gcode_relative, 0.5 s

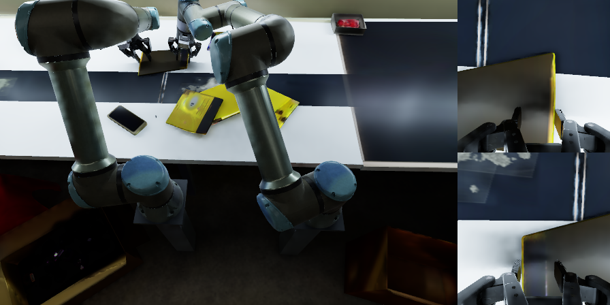R 663 260 20, 0 23 -97, -1 97 23, 48. L 656 436 18, 1 -23 -97, -6 97 -23, 48. Camera -338 1 970, 49 3 -87, 4 -100 -2

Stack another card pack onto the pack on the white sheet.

T1 G91 G1 X0.1 Y3.0 Z0.1 A0.0 B0.0 C0.0 S48.2
T2 G91 G1 X0.0 Y-1.8 Z-0.8 A0.0 B0.0 C0.0 S47.9
